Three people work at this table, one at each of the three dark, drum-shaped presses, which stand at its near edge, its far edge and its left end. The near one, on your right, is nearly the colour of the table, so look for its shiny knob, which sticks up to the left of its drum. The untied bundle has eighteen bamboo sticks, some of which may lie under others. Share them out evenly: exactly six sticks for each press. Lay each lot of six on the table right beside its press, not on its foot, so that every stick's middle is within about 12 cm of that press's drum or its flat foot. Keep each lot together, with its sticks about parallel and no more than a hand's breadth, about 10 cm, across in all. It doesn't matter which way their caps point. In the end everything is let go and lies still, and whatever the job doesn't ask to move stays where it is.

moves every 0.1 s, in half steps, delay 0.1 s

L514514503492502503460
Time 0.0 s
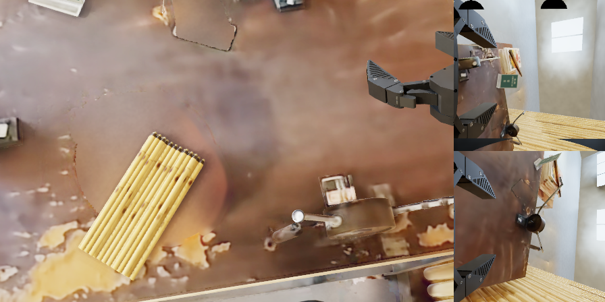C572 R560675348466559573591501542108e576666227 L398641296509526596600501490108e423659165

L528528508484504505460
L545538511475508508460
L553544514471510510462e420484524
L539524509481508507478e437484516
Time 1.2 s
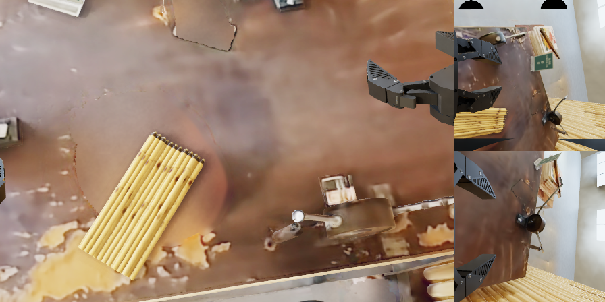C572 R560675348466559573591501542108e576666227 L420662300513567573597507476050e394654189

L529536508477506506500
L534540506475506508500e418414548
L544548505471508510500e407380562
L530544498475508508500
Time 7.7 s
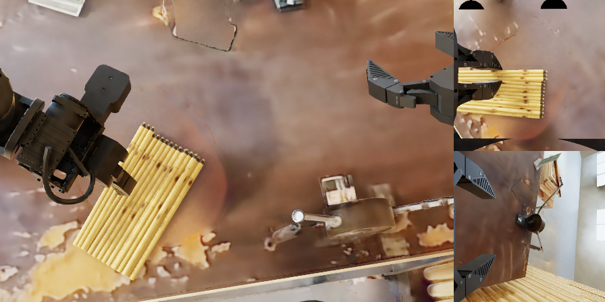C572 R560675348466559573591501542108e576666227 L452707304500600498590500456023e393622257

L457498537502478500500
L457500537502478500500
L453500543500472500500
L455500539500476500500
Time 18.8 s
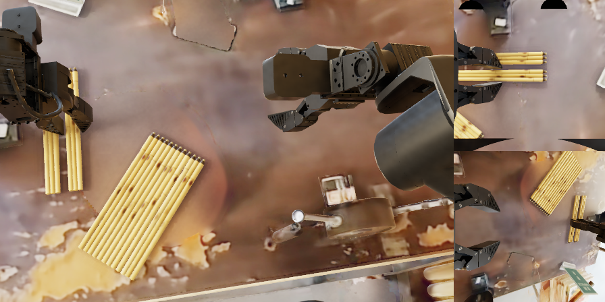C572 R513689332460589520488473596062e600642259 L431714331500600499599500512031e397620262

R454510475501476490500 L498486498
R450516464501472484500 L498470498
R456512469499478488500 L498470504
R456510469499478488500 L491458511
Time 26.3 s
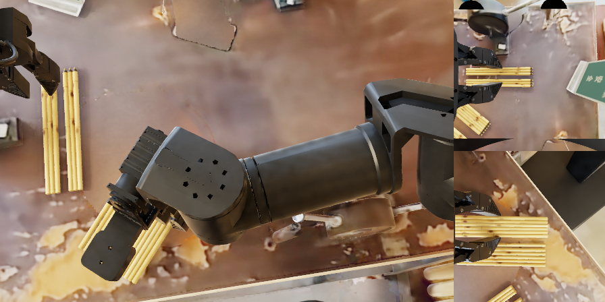C572 R473710291500600500413500549046e559631289 L424691338500600499599500512031e398610265

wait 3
R525500514500504500500
R550498528500508500500
R564500537500512500500
R562498534500512502500
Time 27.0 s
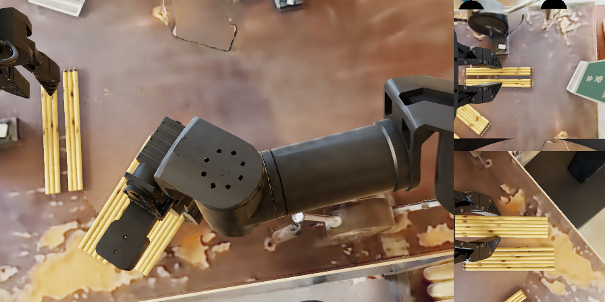C572 R481709296501600500415500553046e565630289 L424691338500600499599500512031e398610265

R564500535500512502500
R541502521500508500500
R541502519500508500500
R552500524498510500500
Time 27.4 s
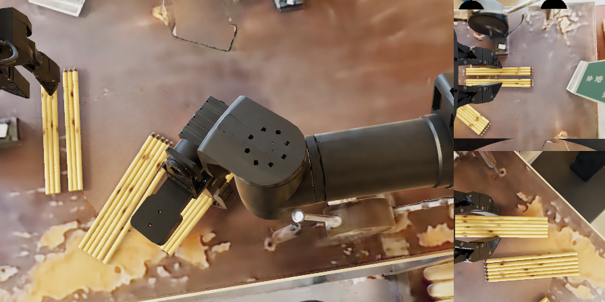C572 R490709301500600500419500559046e576628287 L424691338500600499599500512031e398610265

R568500535498512500500
R540500523500508500500
R541502521500508500500
R552502526500510500500
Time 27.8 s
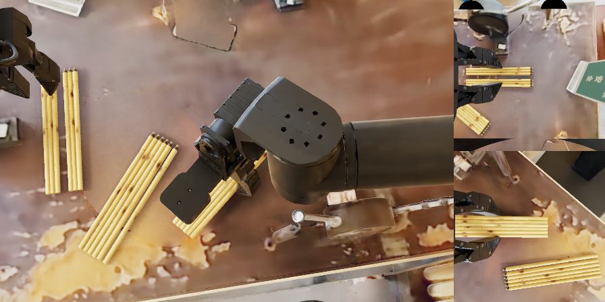C572 R500708307500600500423501564046e584625285 L424691338500600499599500512031e398610265

R568502537500512500500
R543500521500508502500
R543500521500508500500
R552502526500510500500
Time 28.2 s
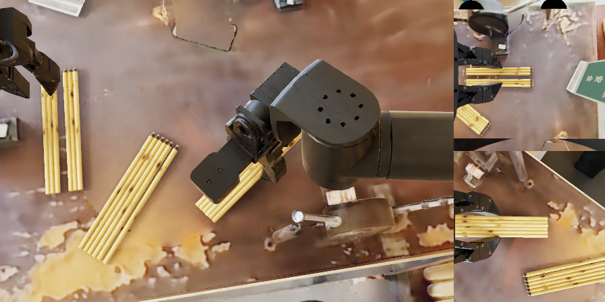C572 R510708312500600500427500569046e591623283 L424691338500600499599500512031e398610265

R566502537500512500500
R544502525500508500500
R544508523500510500500
R552514526500514500500
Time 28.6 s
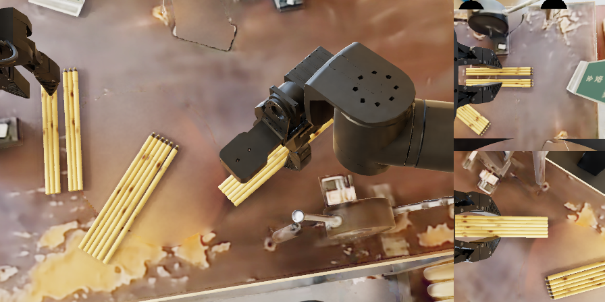C572 R521708318500600500432500574046e597621280 L424691338500600499599500512031e398610265

R546512523500512500500
R525522514
R517536509
R516534503
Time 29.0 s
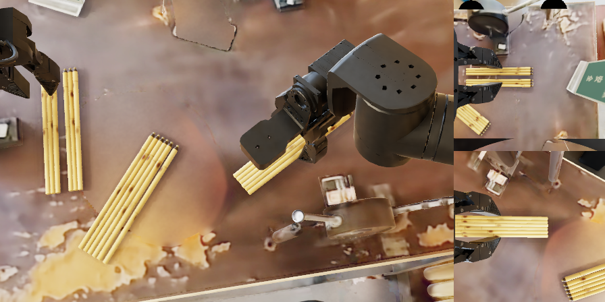C572 R527711322499600500436499577046e600620278 L424691338500600499599500512031e398610265

R508522497
R500512496500500500514
R500508498500500500513
R500506496500500498510
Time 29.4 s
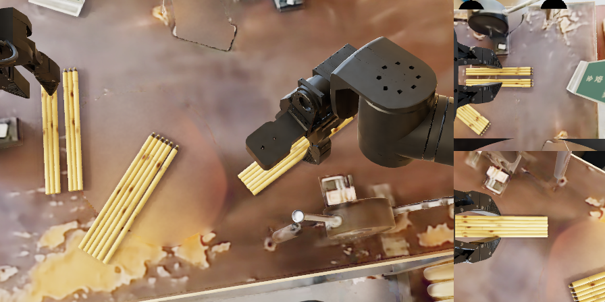C572 R529714322500600500437500577054e600621277 L424691338500600499599500512031e398610265

R498504498
R498504496
R498502496
hold
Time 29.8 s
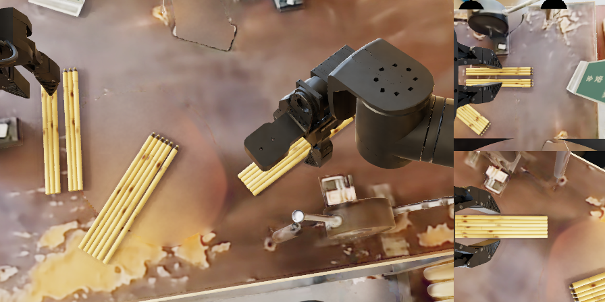C572 R528715322500600500437500577057e600621278 L424691338500600499599500512031e398610265

R498476498
R498448500
R470448496502494502508
R443462490502490502508
R435474481500490500507e467518518
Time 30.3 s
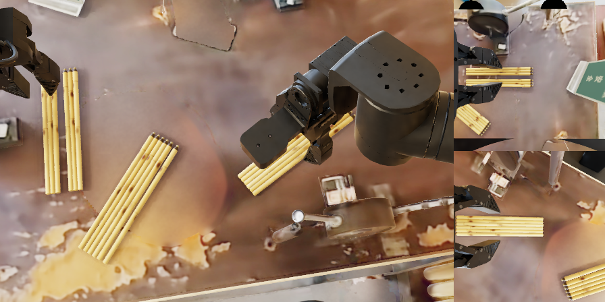C572 R524707320500600500434500575062e598620279 L424691338500600499599500512031e398610265

R433484483500490500500e461522517
R427496479500490502500
R425502477500488502500
R455502485500492500500
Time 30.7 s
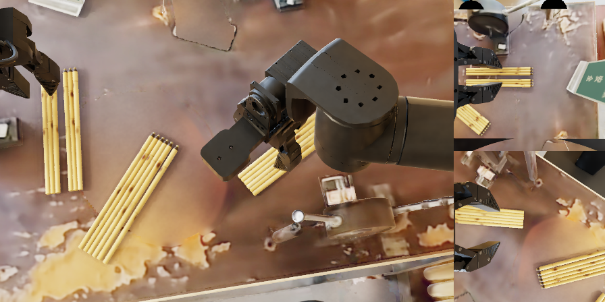C572 R512705317500600500429500571065e591623282 L424691338500600499599500512031e398610265

R457498487500494500500
R445498486500492498500
R425498479500488500500
R453500487500494500500
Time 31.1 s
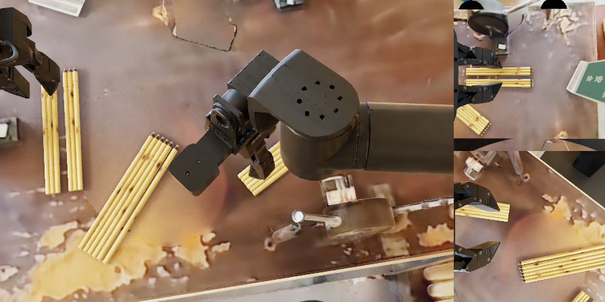C572 R501705313500600500425500566065e583626285 L424691338500600499599500512031e398610265

R457500487500494500500
R445500486500492500500
R427498479500488500500
R455498489502494500500
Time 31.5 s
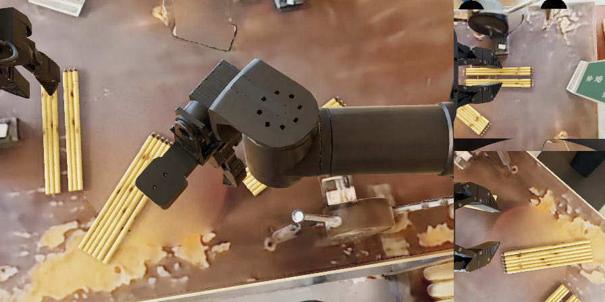C572 R490705310500600499421500562065e574627288 L424691338500600499599500512031e398610265

R455498489502494500500
R443500486500492498500e445490516
R425498477500488500500e431488515
R454496493502492500500
